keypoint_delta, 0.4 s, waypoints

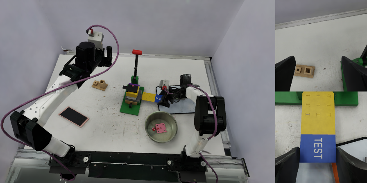R 144 873 503, -83 51 21, 21 -5 98, 55. L -169 606 600, 19 32 93, 98 3 -22, 76. Camera 935, 1 84 54, 100 -1 0

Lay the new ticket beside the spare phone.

R491501500509499538492504460 L500500500504500499496500501
